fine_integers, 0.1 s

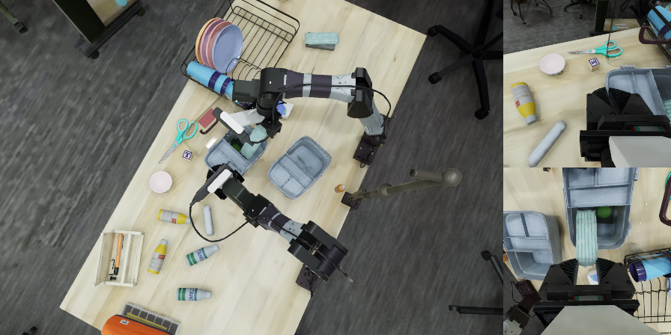R 366 -60 144, -4 24 -97, 95 -29 -11, 38. L 459 133 93, 82 -26 -51, -30 -96 0, 4. Camera 239 257 1244, 9 -16 -98, -90 -45 -1
36575,-6047,14431,-23578,-17211,-1545,3774,45948,13268,9257,25813,-3868,14595,396

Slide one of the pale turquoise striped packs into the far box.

36791,-4295,12738,-23589,-16876,-1520,0,45972,13294,9253,25807,-3873,14591,0
